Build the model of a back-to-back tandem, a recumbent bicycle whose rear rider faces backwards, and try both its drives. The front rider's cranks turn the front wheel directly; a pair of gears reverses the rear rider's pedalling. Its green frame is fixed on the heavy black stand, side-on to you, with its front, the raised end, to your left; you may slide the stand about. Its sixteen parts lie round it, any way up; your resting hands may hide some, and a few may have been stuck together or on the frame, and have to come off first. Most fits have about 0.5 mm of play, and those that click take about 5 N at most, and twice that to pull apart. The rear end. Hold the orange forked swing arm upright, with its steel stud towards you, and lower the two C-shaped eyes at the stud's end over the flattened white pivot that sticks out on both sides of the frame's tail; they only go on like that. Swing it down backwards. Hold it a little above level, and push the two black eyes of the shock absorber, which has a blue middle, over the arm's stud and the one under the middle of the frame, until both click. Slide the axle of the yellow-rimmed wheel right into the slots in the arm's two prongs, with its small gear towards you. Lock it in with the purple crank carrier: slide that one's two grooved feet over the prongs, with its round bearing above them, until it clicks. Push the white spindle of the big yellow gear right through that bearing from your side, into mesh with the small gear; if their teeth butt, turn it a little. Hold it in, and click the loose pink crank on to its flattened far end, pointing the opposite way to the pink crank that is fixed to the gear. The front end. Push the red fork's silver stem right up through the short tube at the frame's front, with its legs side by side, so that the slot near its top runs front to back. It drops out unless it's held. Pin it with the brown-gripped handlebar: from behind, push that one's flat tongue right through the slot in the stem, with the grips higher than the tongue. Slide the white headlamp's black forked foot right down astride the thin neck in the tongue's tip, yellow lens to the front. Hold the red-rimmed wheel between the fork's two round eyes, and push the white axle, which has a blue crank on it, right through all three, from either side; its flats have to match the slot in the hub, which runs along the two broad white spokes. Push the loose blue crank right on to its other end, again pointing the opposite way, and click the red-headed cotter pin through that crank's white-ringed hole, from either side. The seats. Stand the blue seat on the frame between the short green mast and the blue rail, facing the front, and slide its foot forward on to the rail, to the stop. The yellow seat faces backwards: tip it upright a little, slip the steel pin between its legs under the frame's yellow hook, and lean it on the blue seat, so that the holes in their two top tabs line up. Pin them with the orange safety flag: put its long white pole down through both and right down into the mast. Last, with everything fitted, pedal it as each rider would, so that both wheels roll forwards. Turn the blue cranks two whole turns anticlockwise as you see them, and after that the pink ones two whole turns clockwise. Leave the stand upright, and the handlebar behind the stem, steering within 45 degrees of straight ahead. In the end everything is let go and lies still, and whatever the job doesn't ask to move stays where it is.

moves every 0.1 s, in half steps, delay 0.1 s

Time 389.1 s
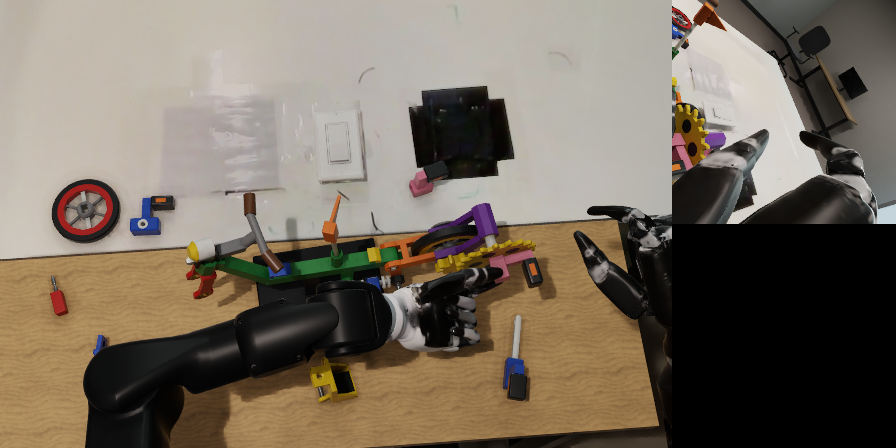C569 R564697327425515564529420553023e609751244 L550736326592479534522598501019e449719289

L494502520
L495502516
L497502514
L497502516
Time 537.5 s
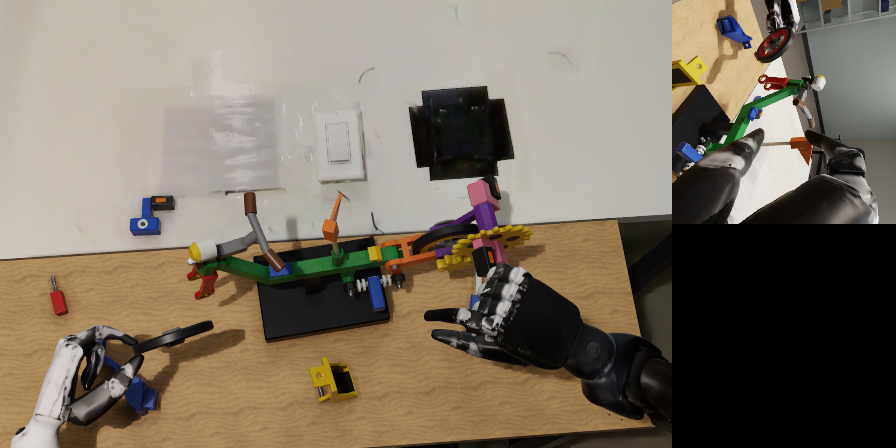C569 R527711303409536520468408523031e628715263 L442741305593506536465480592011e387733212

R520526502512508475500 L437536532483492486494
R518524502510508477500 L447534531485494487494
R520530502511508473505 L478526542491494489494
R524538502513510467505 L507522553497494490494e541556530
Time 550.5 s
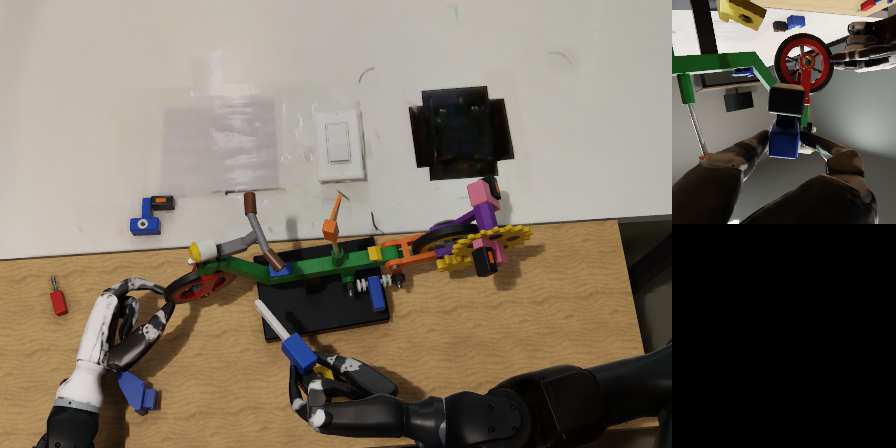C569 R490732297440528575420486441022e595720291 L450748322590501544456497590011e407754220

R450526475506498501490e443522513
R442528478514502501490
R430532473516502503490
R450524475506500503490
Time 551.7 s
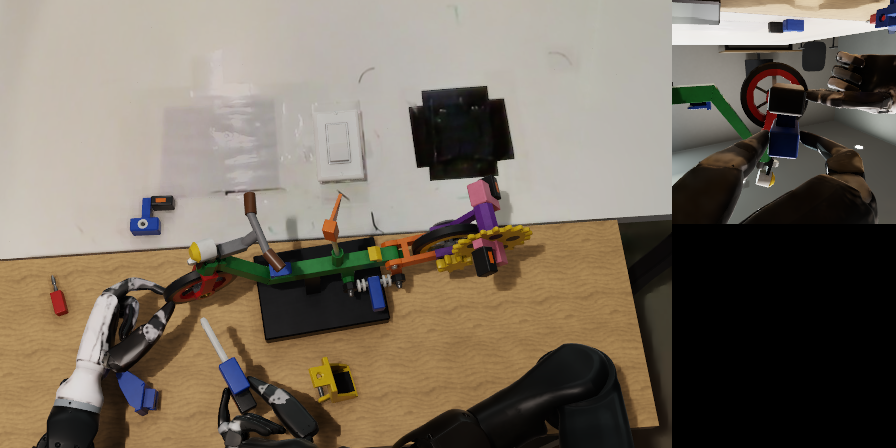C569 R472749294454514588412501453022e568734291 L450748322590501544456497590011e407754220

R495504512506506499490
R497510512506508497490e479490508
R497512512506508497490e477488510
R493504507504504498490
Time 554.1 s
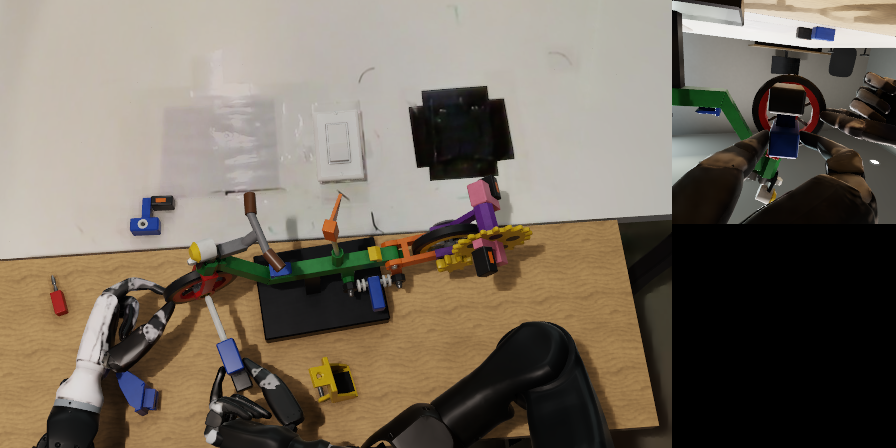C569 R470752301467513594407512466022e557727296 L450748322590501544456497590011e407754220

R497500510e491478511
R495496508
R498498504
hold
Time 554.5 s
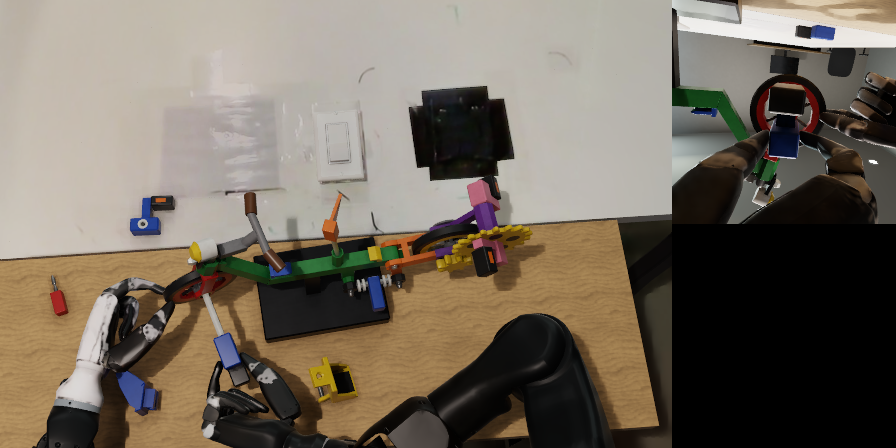C569 R469751302467513593407512465022e556724297 L450748322590501544456497590011e407754220

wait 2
R495498510
R492498517
R492496517
R495498516
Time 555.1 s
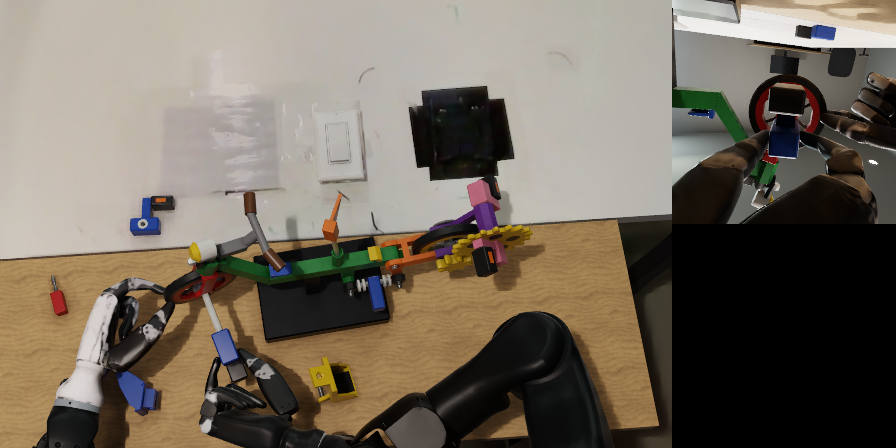C569 R468751304467513593407512465022e555723298 L450748322590501544456497590011e407754220

R495498516
R495498516
R497498512
R497498514
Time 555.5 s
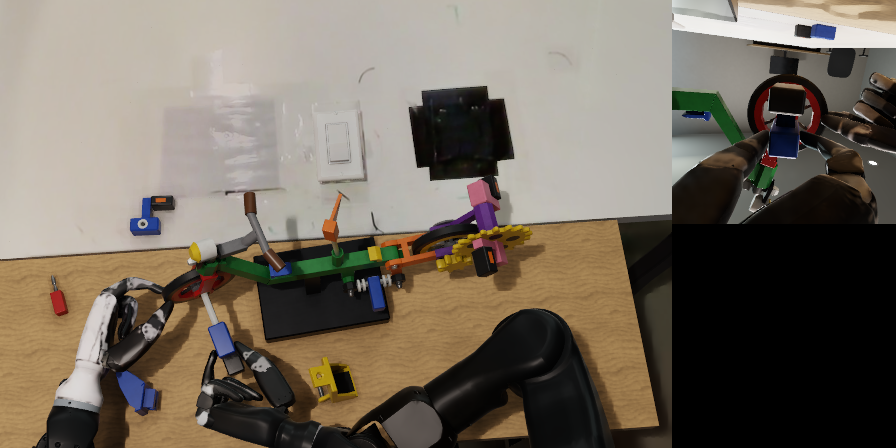C569 R467751306466513593407512465022e555722298 L450748323589501545455497589011e407754220

R494498518e493486505
R497498516e493486505
R497496514
R499498512
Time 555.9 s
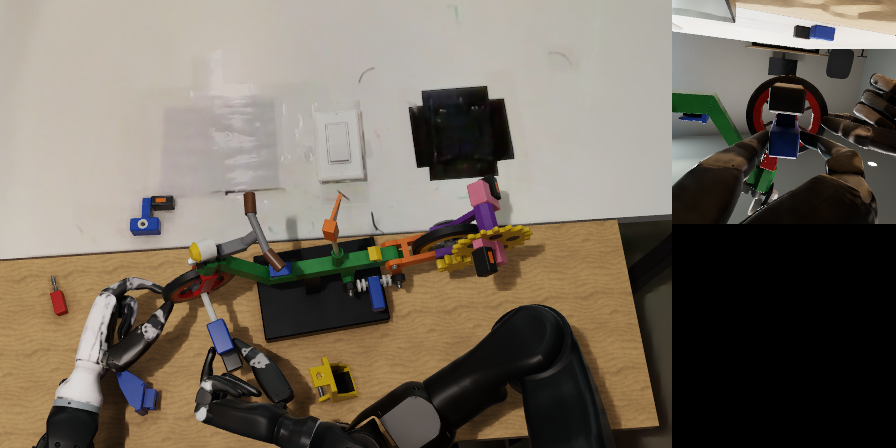C569 R467751307466514593407512464022e554721299 L450748323589501545455497589011e407754220

R499498510
R499496510
R499496510
R499498510
R499498510
R499496510
R499496510
R499498510
R499498510
R499496510
R499496508
R497496506504504502490
R499496508502504504490
R498500504499502506490
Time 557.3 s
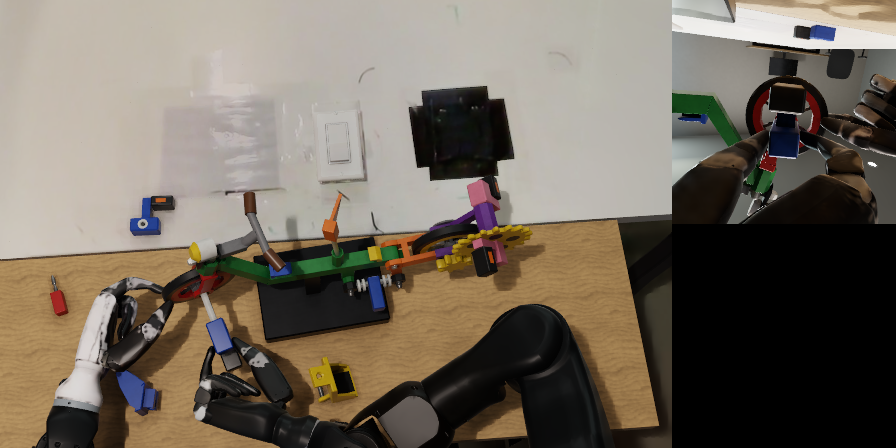C569 R467751307466514593407511465022e554721299 L450748323589501545455497589011e407754220

R499498506497502508490
R501498506497502510490
R503500506497500510490
R504502502497500510490
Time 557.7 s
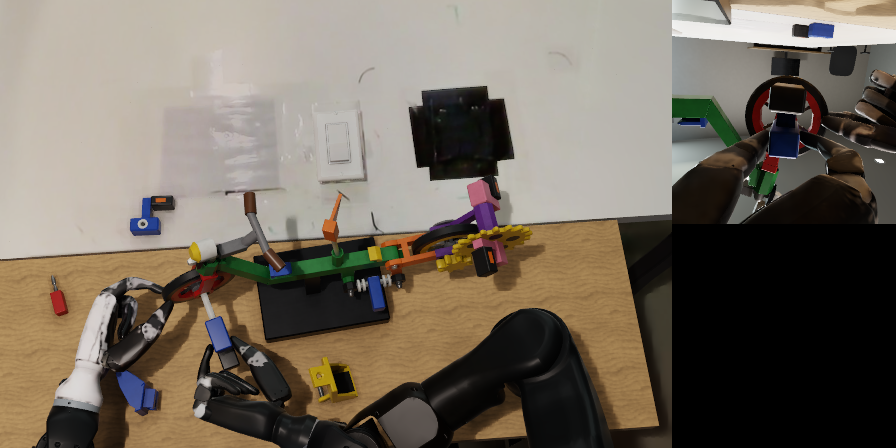C569 R466751307466514593406506465022e555723298 L450748323589501545455497589011e407754220

R502502500497500506490
R502504500
R500504500500502498490
R500502502503502494490
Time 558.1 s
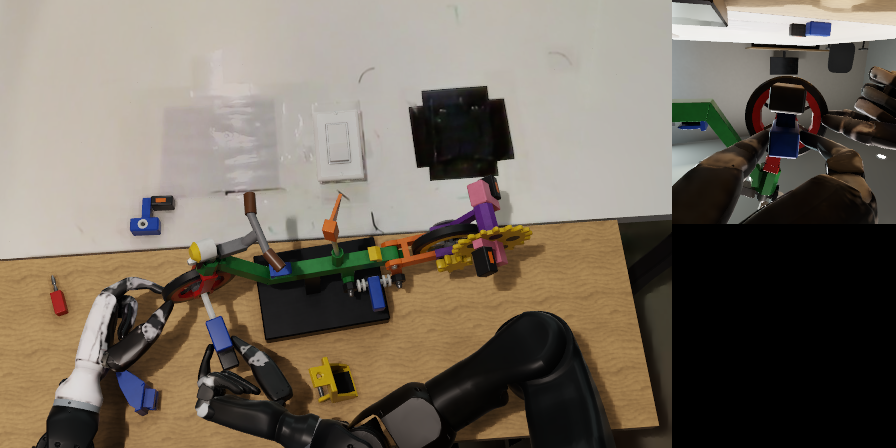C569 R466751307465513593407504465022e555723298 L450748323589501545455497589011e407754220

R500502502503500492490
R500504500503500492490
R500504500503502490490
R500504498503502490490
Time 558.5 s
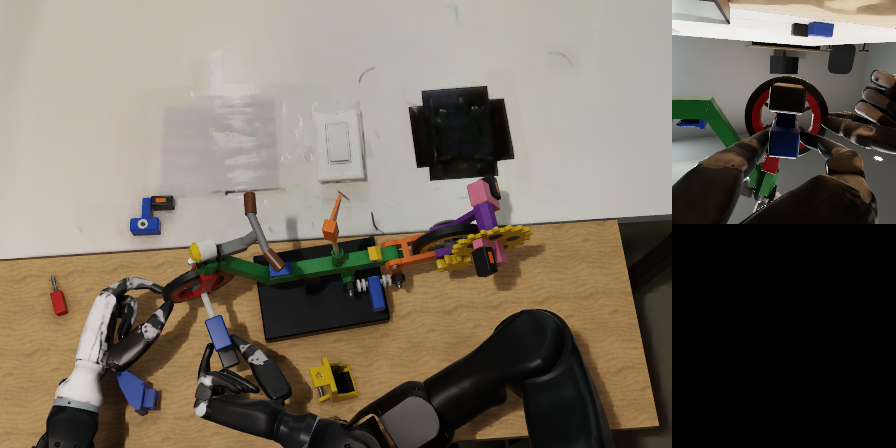C569 R466752308466513593407508465022e555723298 L450748323589501545455497589011e407754220

R498502498505500490490
R498502498505500490490
R498500498503500490490
R498502498503500490490
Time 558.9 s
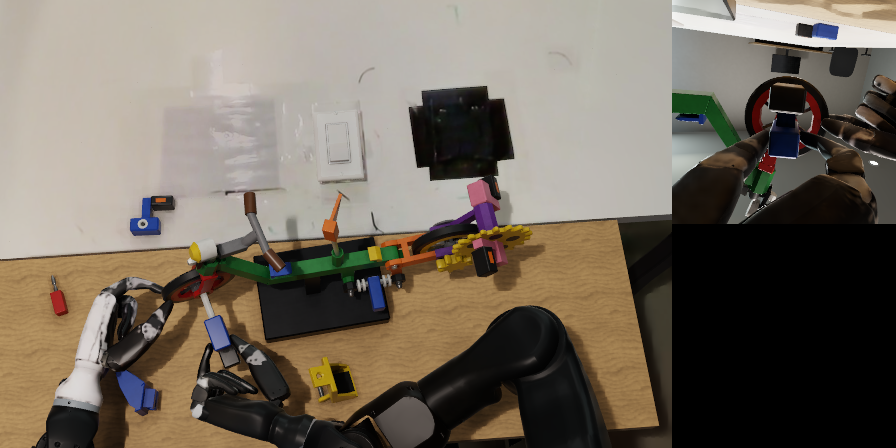C569 R466752308468512594407514466022e553721299 L449748323589501545455497589011e407754220

R498500498505500490490
R498500498505500490490
R498498498503500494490
R500496498502498496490
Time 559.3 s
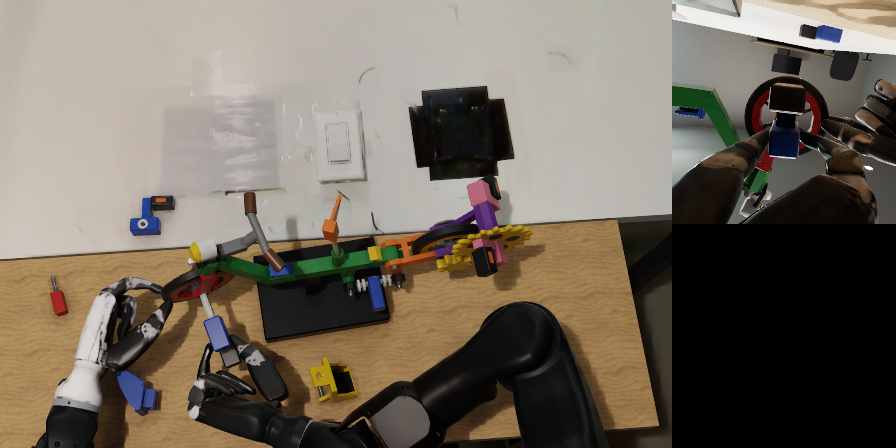C569 R466751308469512594408519467022e551719299 L449749323589502545455498589011e407754220

R500496498500498500490e493484505
R502496498500500504490e498488504
R500494498499498506490
R500498498497498508490
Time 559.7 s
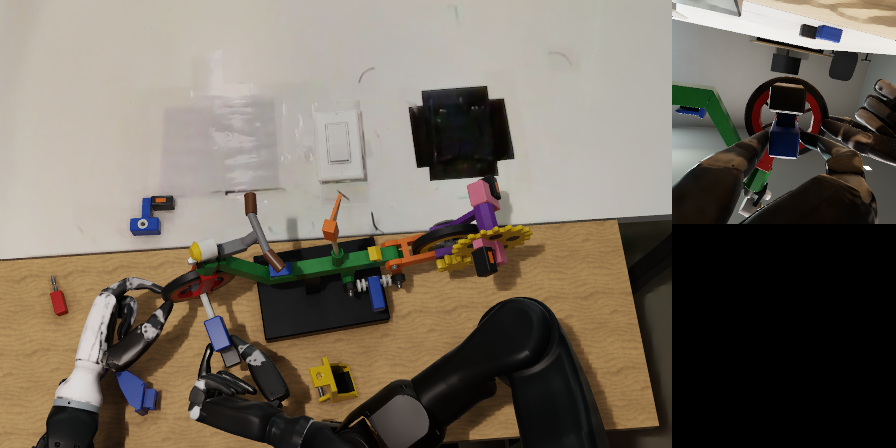C569 R466751308469512594407518467022e551718300 L450748323589502545455498589011e407754220

R502500498497500508490
R502498498497500508490
R500500502497500506490
R497504506497498506490
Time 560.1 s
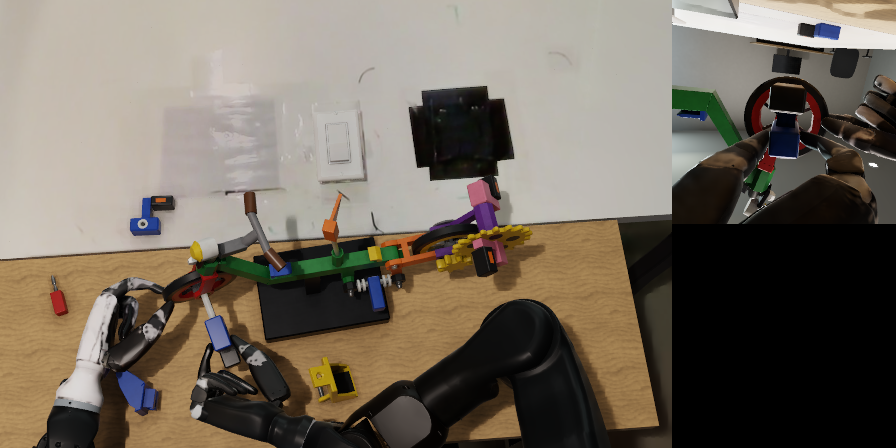C569 R466751308468513594407514466022e552719300 L450748323589501545455497589011e407754220

R498502504
hold
hold
hold
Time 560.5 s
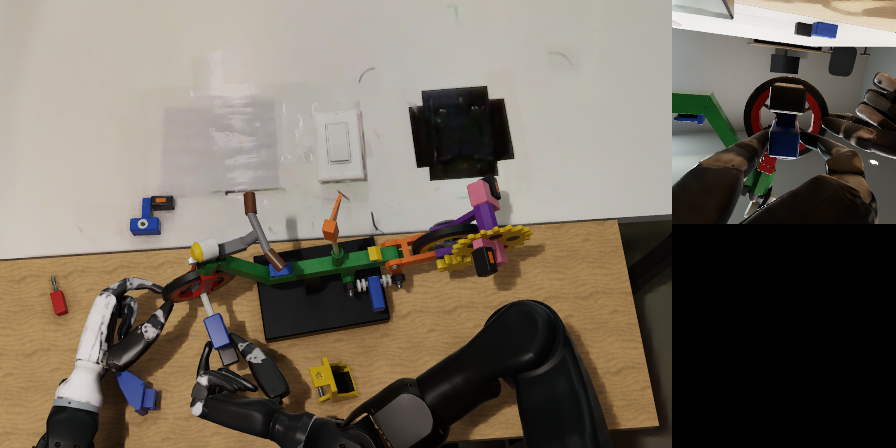C569 R466751308467512594407512465022e552719300 L450749323589502545455497589011e407754220

L500500498500500500529
L500500498500500500529
L500500498502500500516
L494506503500496502505
L494506503
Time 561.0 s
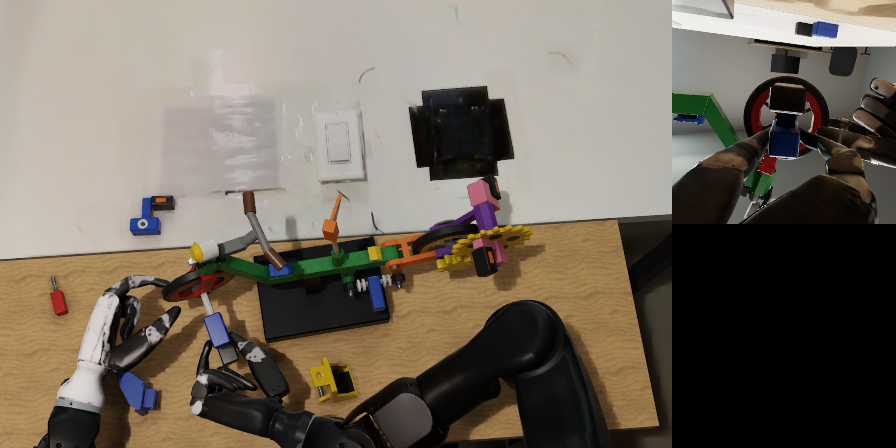C569 R466751309467512594407512466022e552719300 L451747322590501543457496590028e407754220

L496504502
R498500502 L480504494
R495500506 L465502487
R496500504 L471502489
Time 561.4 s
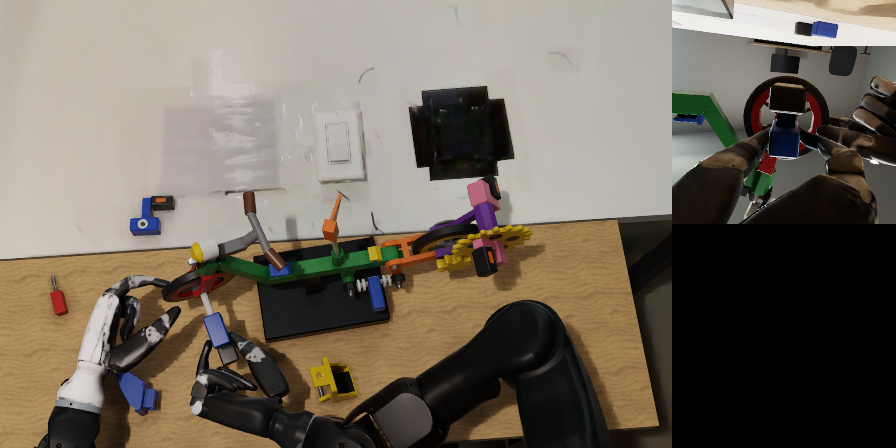C569 R466751309467512594407512466022e552719300 L450747322590500544456496590028e407754220

R495500512 L471502489
R494500518 L473500487
R494502520 L471502487
R495502514 L477502492
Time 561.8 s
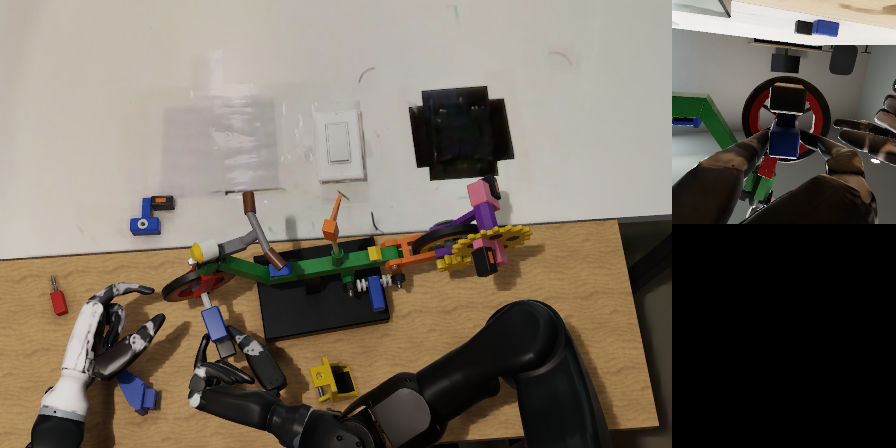C569 R465751311467512594407511466022e553719300 L445748319590501544456496590028e404752217

R497500516 L486502495
R496500518 L494500497
R496498518 L496498500
R499498516 L496498500
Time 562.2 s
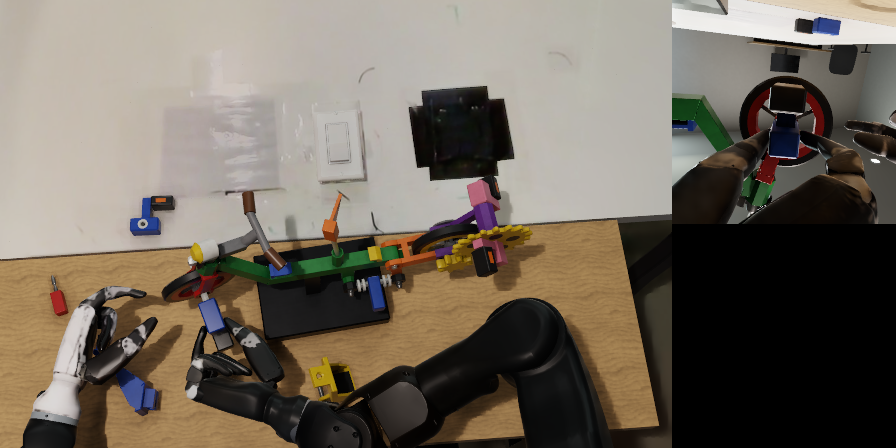C569 R464751314467512594407511465022e552718300 L444748319590501544456496590028e404752216

R499498516 L496498500
R499498512 L496498500
R499498508
R500500504
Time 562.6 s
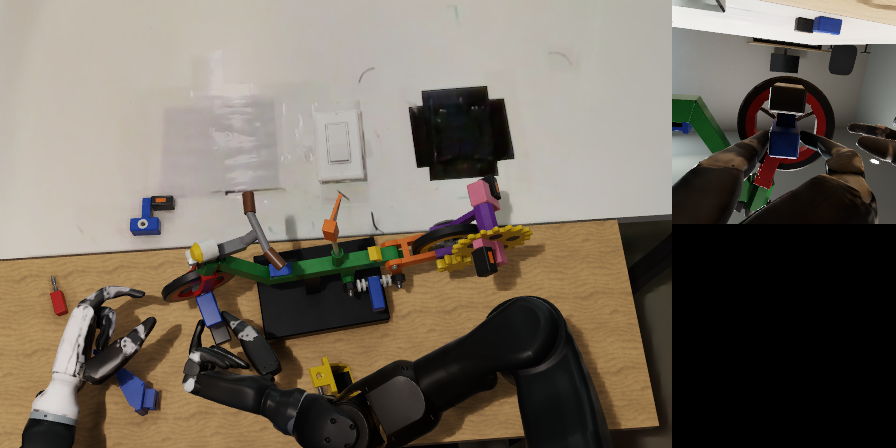C569 R463751315467512593407511465022e552717300 L443748319590501544456496590028e403752216

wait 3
R500500498500498500490 L498498502505500514506
R501500492500496502490 L493494505511498529506
R501500492500498502529 L493490507515498536507
R501502494500498500529 L497488506515500536506
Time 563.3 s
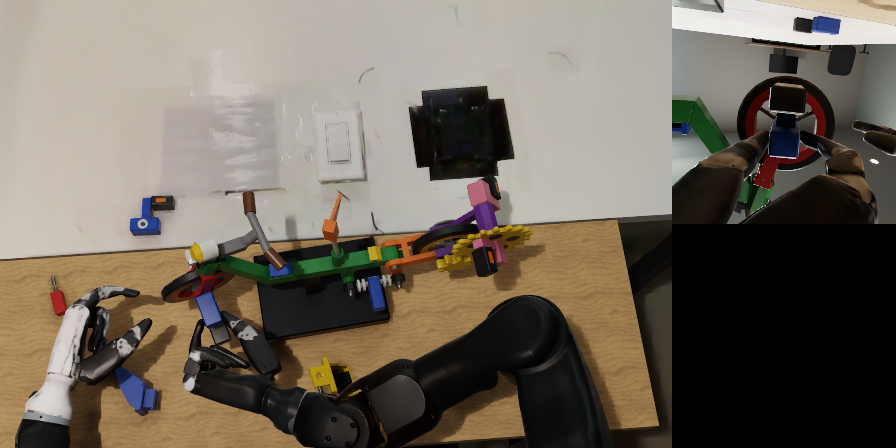C569 R463750315466512593407511465023e552717300 L441748319588513546456485588032e401750216

R500502496500498500516 L501486506517502536507
R502504496498500500505 L501486506517502536506
R502504496 L505490507519502536507
R502504496 L505492507519502536507
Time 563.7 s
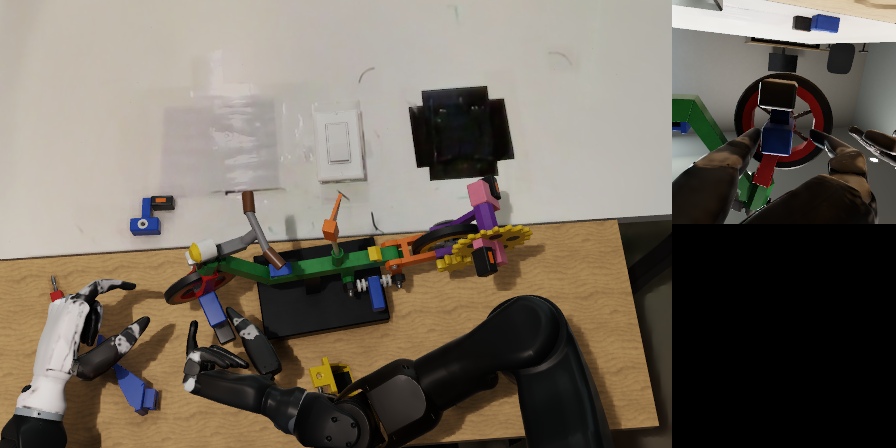C569 R463750315466512593407510464037e552717300 L441747320583528548462466586036e398747218

R511500471 L507494507517504536508
R519496446 L509496507519506536506
R524492440491498505500 L509498507519506536508
R525494446481498512500 L507504507517506534507
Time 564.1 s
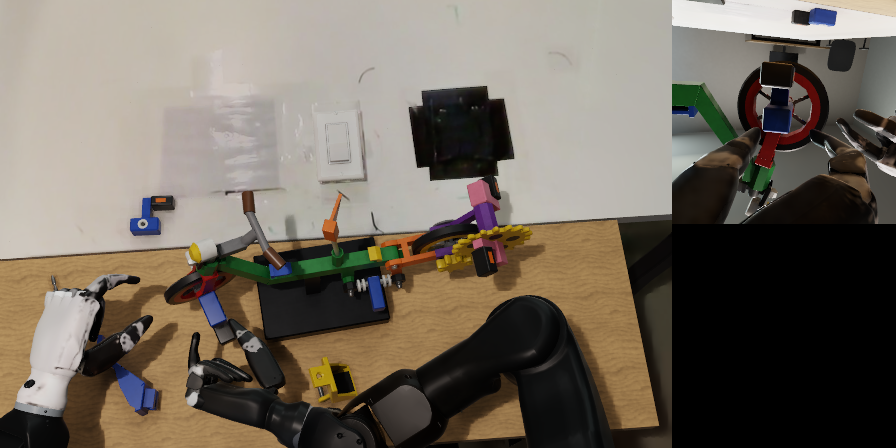C569 R465747307464513593407507463037e554718300 L443746321574545550478445581043e396744220

R530488461474502520500 L501508510517506534508
R535484471470504523500 L497510512519506534507
R538478483470506523500 L493510515519506534508
R541478490470508523500 L491510515519506534507
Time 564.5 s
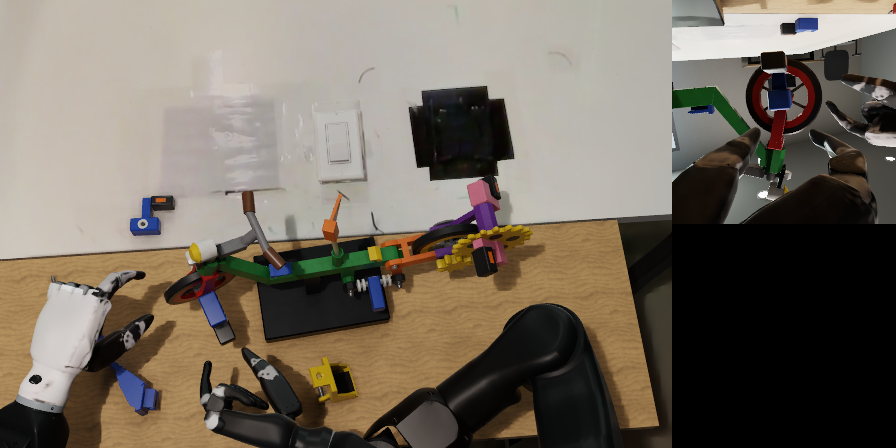C569 R470744301462522590407490464037e559722299 L442749322565554553494434575049e395742222

R546476498470508525500e566538478 L488508517519506534508
R550476503470508525500e575542471 L486506517519506534506
R557480511470508525500 L484504519521506534507
R559480516470508525500 L484502519521508532506
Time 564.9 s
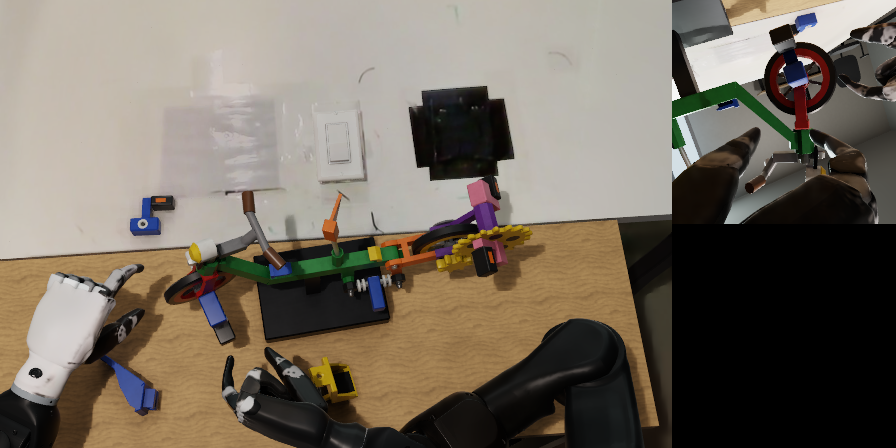C569 R477737301461533586410466472038e570727296 L440751325553561559514425565055e393740226

R564474524472508525500e584526464 L486502517521508532505
R566470528473508526500e586530456 L486502517521508534500
R573476531473510526500 L491502515519510532500e483466529
R574478529475510526500 L493500515517510530500e483462531
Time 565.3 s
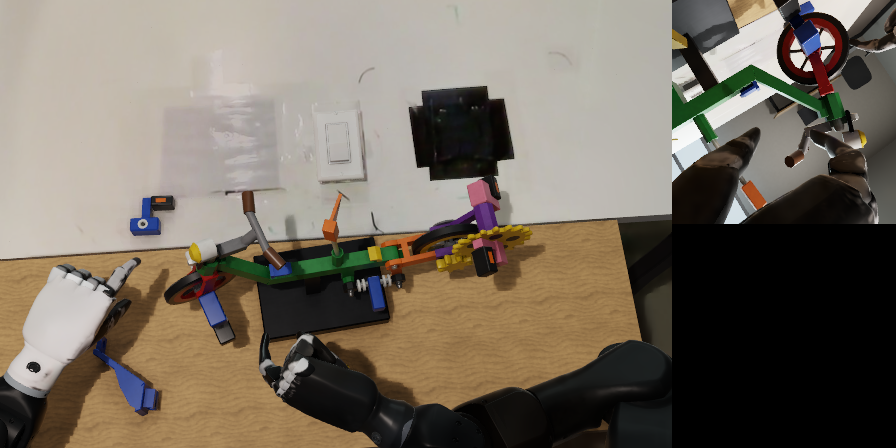C569 R488730305456541580418445483038e585730290 L437752328542564565536423553058e392737229

R554486523484508517500e556516463 L493500513512506521500
R552484523487508515500e552520457 L495500514512506519500
R558482520480506520500 L497504514514508525500
R553486517484506517500 L497502512512508521500
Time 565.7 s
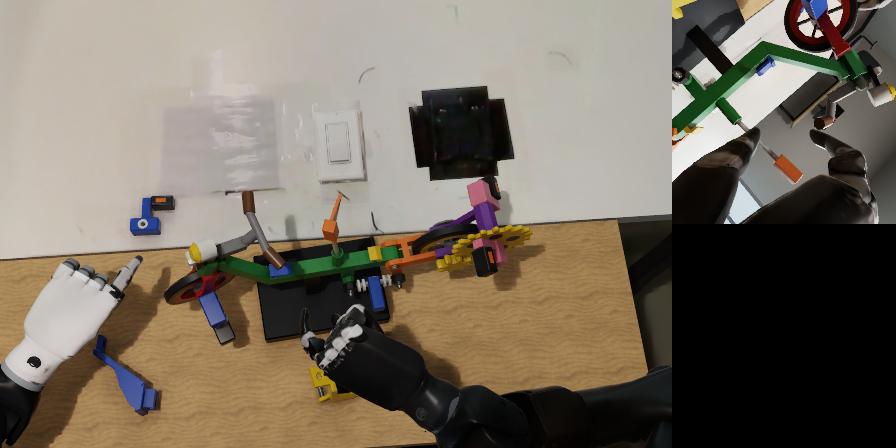C569 R499724310452544576429430496038e597732283 L436754330533564569553427542058e390732234

R558482522486506517500e550510457 L497502512512508521500e494476524
R562474520482506522500e551514449 L499508514514510527500e494474526
R555482515486506519500 L499506512510508523500
R555486513486506517500 L499504514512508521500
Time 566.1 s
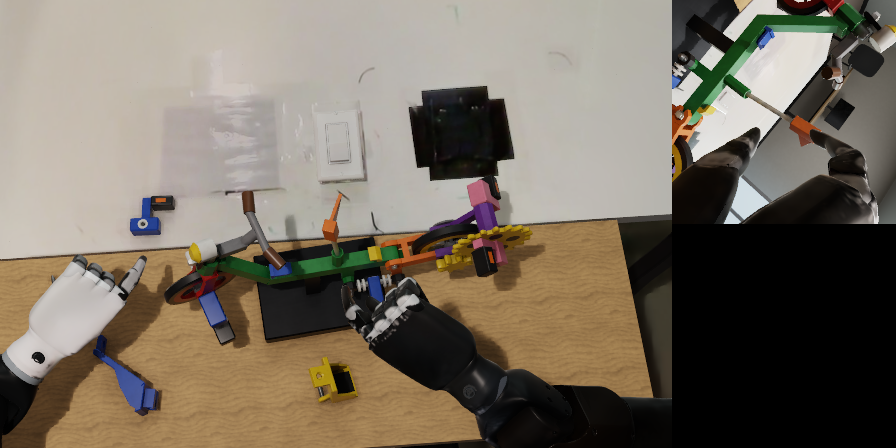C569 R509718314448544573439421505038e606732276 L435755332527564572566433534058e389729237

R561476514482506522500 L499510516514510527500
R553478513486506519500e528518454 L501508514510508521500
R555480513488506519500e525524448 L504508516510508521500
R559480510481506526500 L504514518513510529500
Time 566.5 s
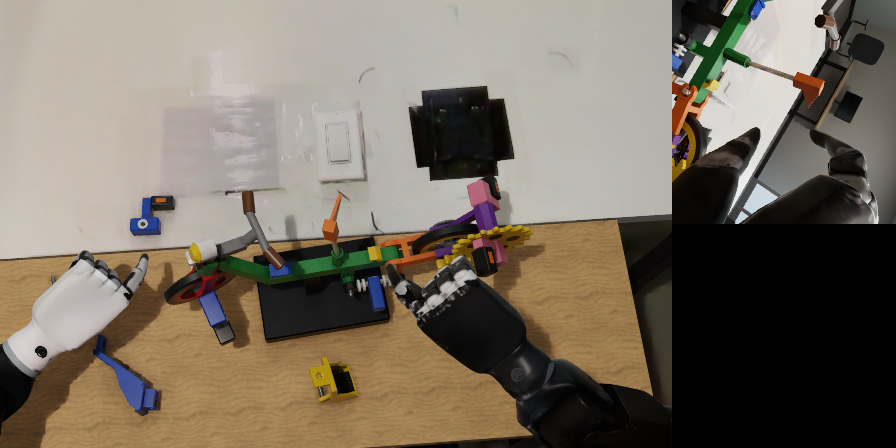C569 R520711317443542571453413514038e613732269 L433758334520563575579444526058e389727240

R545490508484506517500 L505510514510508521500
R551486511486506517500 L506510517510510521500
R559476512483504527500e515522451 L506520521511512529500e509488531
R547484510488506517500e500536456 L506512517508508519500
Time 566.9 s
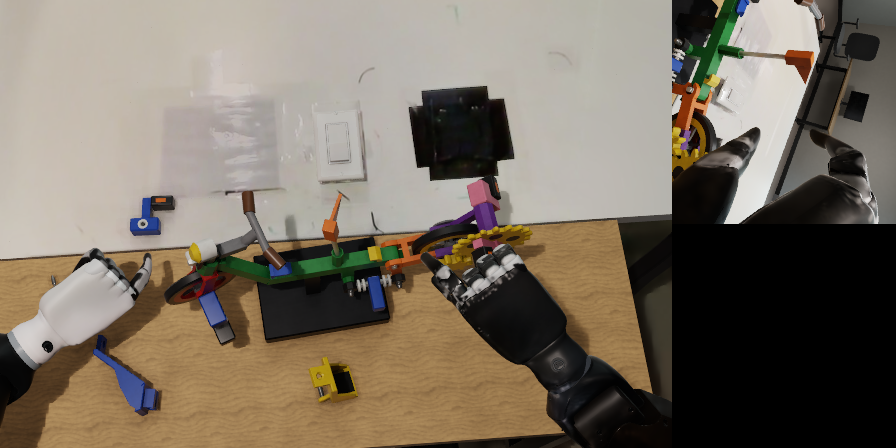C569 R530706319438540568468409525038e617733263 L432762337512561578589459518058e390725244

R545494510486506521500 L510512519508508521500
R551492511479504530500 L508522525511510531500
R567484516481506532500 L511528531513512535500
R571484519483508531500e494532455 L511526535513510535500
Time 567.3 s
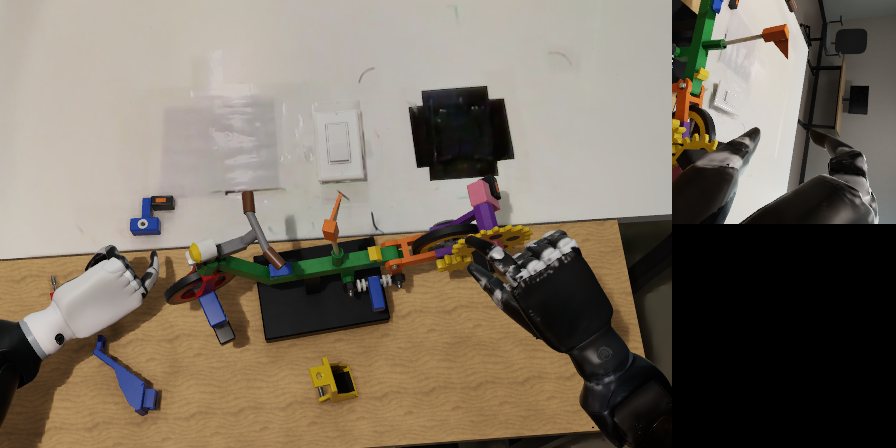C569 R539702321432534565487407535038e618738255 L433767340505558582597477510058e392724250

R571488519483508531500e482544456 L513526537513510535500
R565492516481506536500 L515526538513508535500
R539504510486504521500 L514514525506506521500
R533504507490502517500 L513502511501504506500
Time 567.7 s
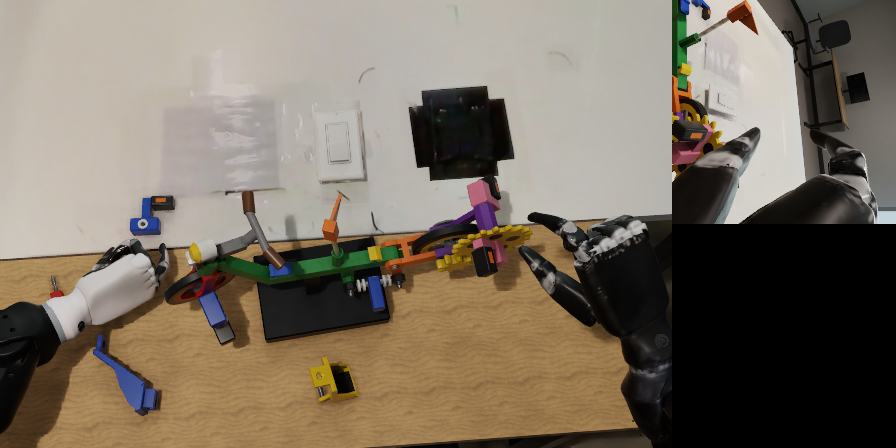C569 R550698324429528565505410544038e617742249 L433772346497553585600497505058e396724255

R537498508492502521500e476532482 L506498505
R541500510490504521500e469536483 L504500502
R524504506493500515500
R516506503495500512500 L504500500
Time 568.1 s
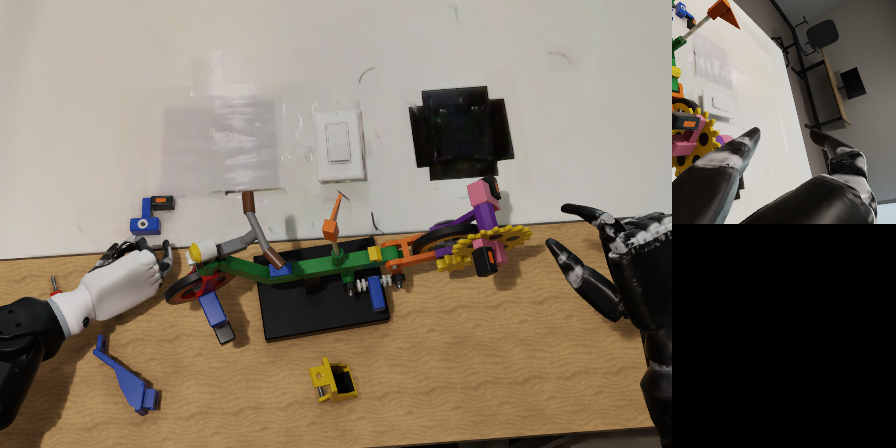C569 R558697325427521565518414548038e614746246 L434772347497552585600499505058e397724256

R518502504495500512500 L504498500
R518504504493500511500e478520494 L504500500
R518504504495500510500e476522496
R514502503497500512500
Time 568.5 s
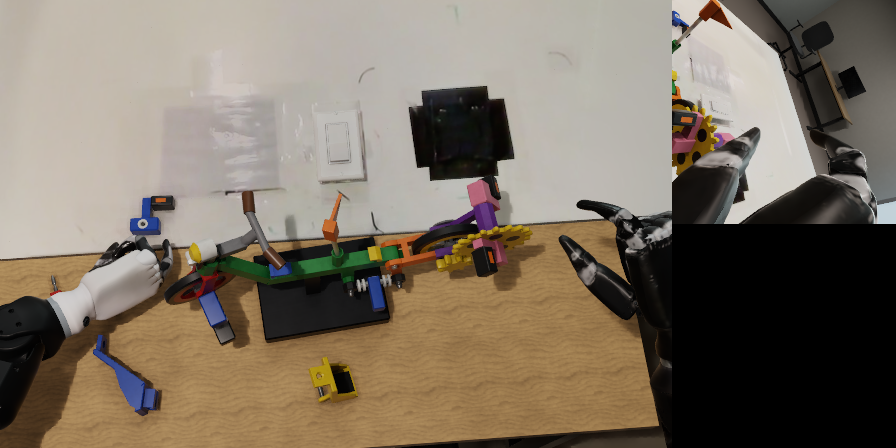C569 R561696326426518565523416549038e612748245 L434772347497552585600499505059e397724256

R514504503495500510500
R512504503495500510500
R510504503497500506500
R504504500
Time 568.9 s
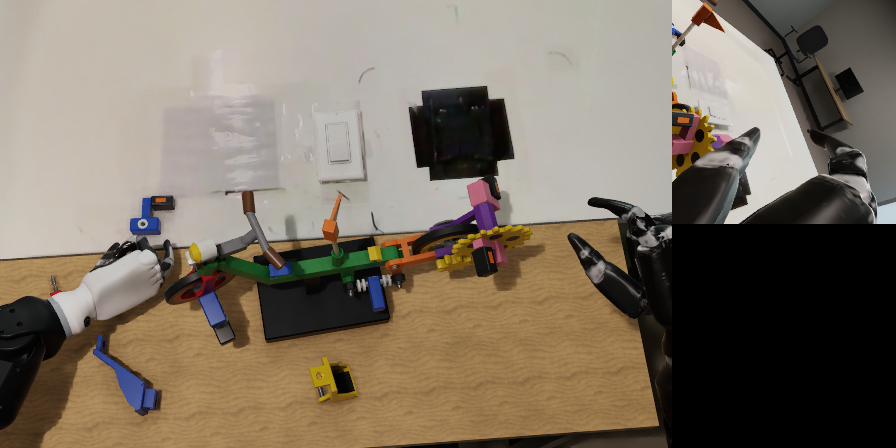C569 R564696327425514565529419551038e610750245 L434772347497552585600499504059e397724256

R502504500e488510499
R500504498e488510501
R498504500
R498504500
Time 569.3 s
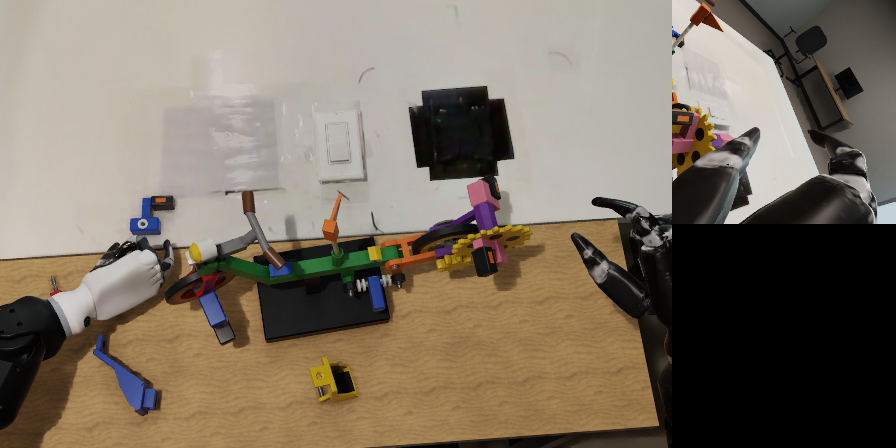C569 R564696327425514565530419551038e609751245 L434772347497552585600499504059e397724256

hold
hold
L499506514
L498512524502498498500
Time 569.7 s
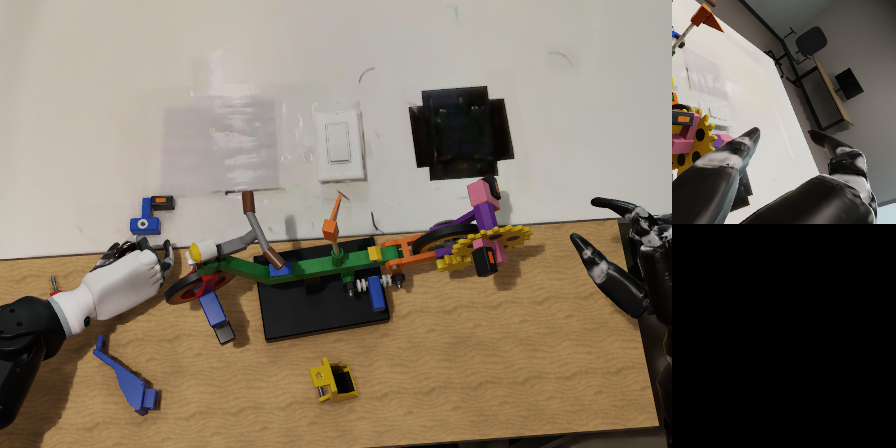C569 R564697327425514565529419551038e609751245 L434773348497552585600499504059e398724257

L500512524
L502512520
L500508518
L500504516
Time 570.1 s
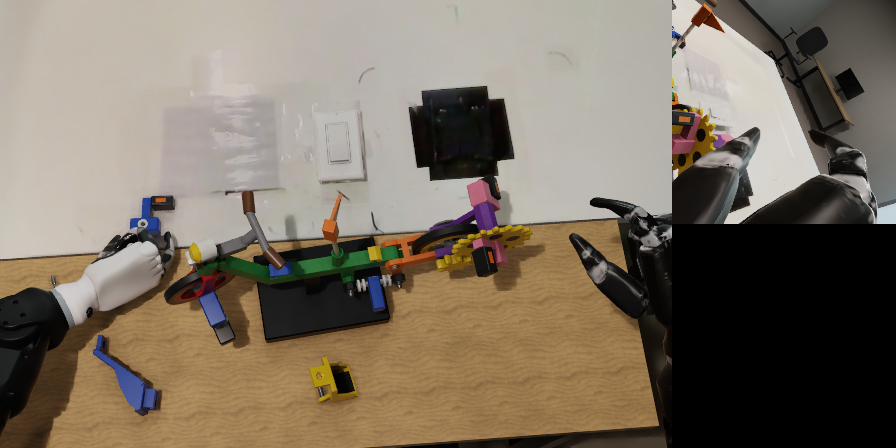C569 R564697327425514564529419551038e609751245 L433775351496552585600498505059e401726260

L501506514
L501506514
L501506514
L501504510
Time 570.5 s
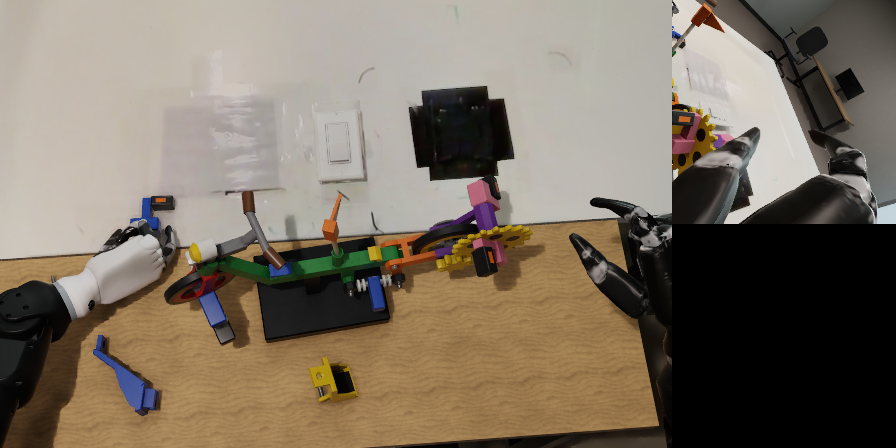C569 R564697327425514564529419551038e609751245 L433776354496552586600498505059e404727263

L500502504500500500460
L500500500500500500460
L500500500500500500463
L498500500500500500467
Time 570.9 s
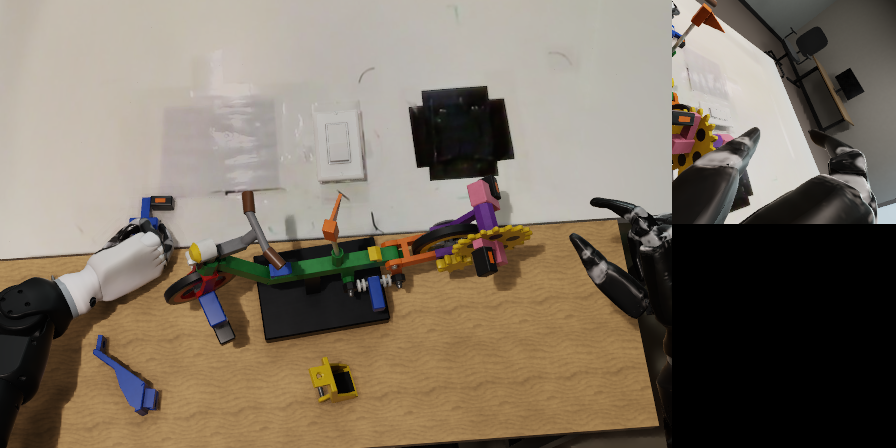C569 R564697327425514564529419551038e609751245 L434777355496552586600498505039e405727264

L498500500500500500467
L500500500500500500467
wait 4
L500472500
L500442502
L501424490503500490490
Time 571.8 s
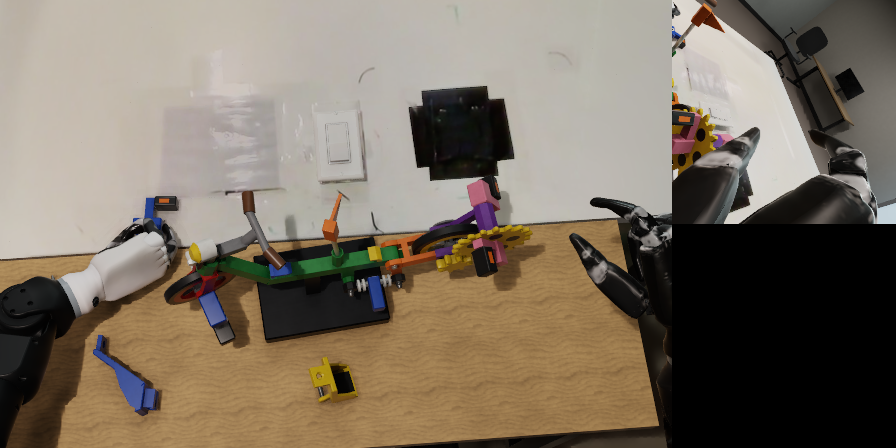C569 R564697327425514564529419551038e608751245 L436774354498553585600498503039e403726263

L490420481506496478490
Re486510505 L490440477504496480490
Re481510506 L495452467500496478490
L504448460499498470490
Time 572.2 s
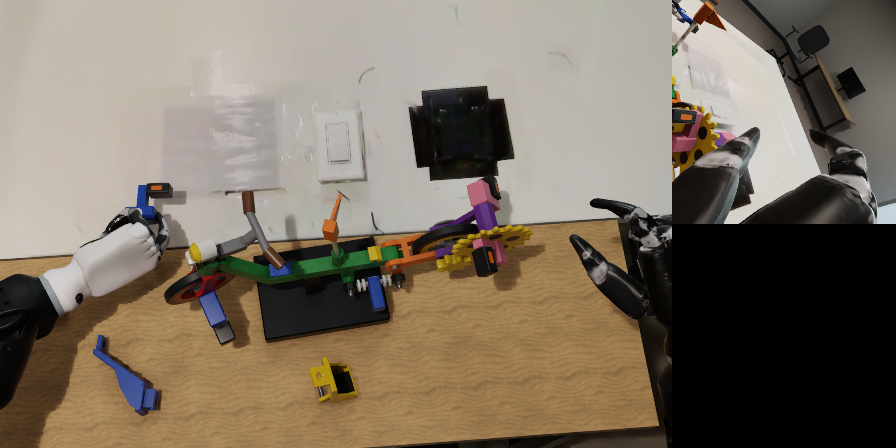C569 R564697327425514565529420552038e608752245 L437759351504549587599483505039e396721258

L503456468500498476490
R484504504492488497500 L503458466500498476490
R469508511484476495500 L510452461497498468490
R475502510488480495500 L503464468498498478490
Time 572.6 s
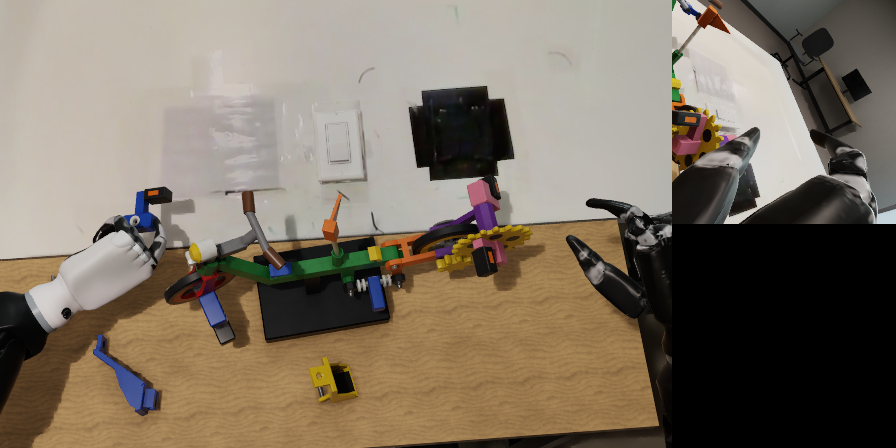C569 R563698327422517560527422556038e607752246 L439750345513547587594466505039e392721252

R475496510490480495500 L501464468498500478490
R467500509486474495500e506478541 L508452463497500468490
R475498508490480495500 L505462472498498478490
R473492506492480495500 L505464470496500478490
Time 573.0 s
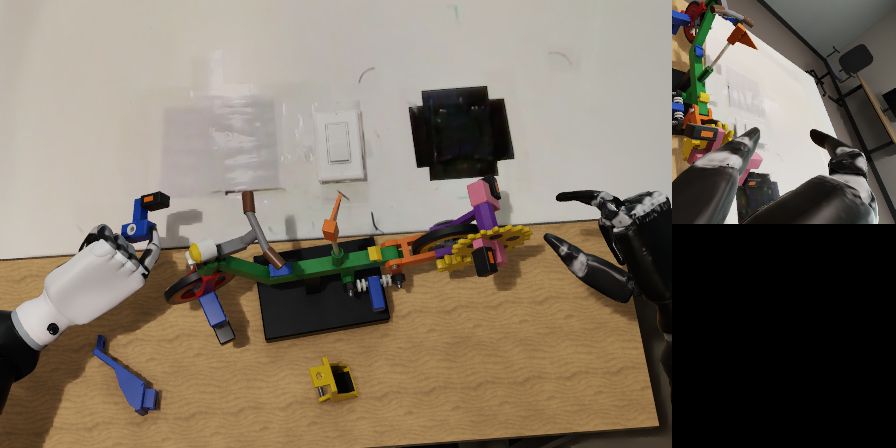C569 R557700329414524546515427567038e610747252 L441741339522545586586449505039e389721246

R466496503486474495500 L507450465495500469490
R474494504490480495500 L503460472498500478490
R476490504490480495500 L505460470498502480490
R468496501484476495500 L509450465495502471490
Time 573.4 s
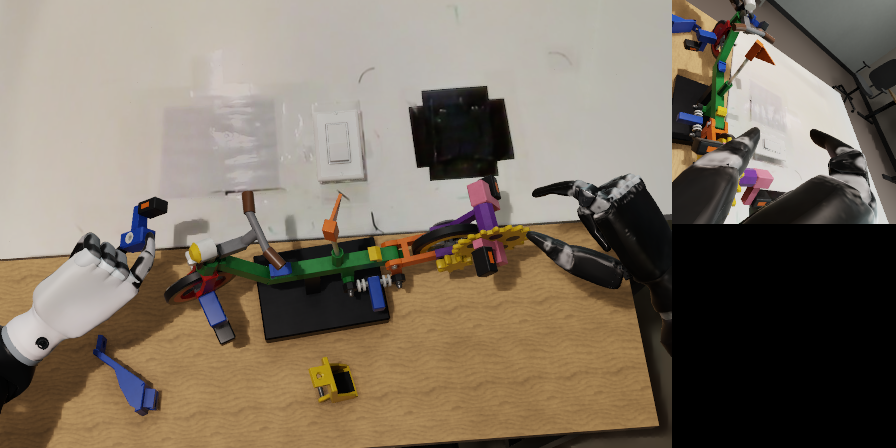C569 R551700330409530528502435576038e611743259 L443731333531542585575434506039e386721241

R474494504489482493500 L507456472496502478490
R476492504490482495500 L507458472496502478490
R470496501484476495500 L511446469495504471490
R474496502486480495500 L511456471498504478490
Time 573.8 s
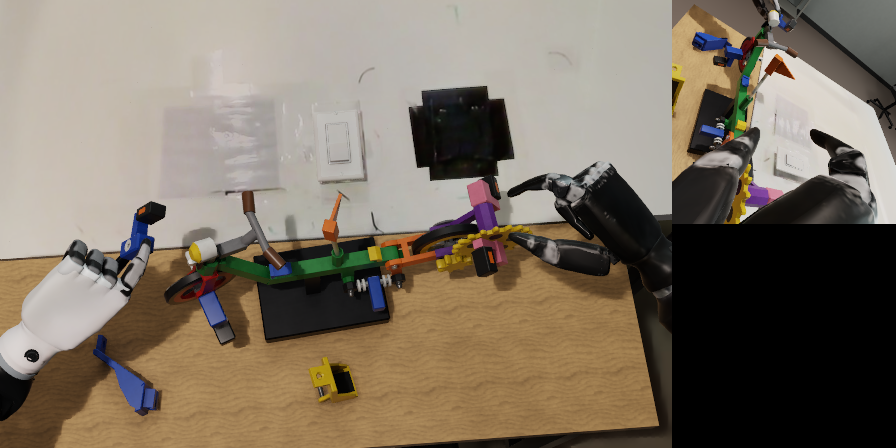C569 R545702330407536510487444582038e611738265 L446721327542538583560420506039e385721237

R476490502488482497500 L515458473498506480490e500508484
R472494499482478496500 L523450470494508473490
R476496500484482497500 L521456474496508478490
R476494502484482497500 L528462475496510478490
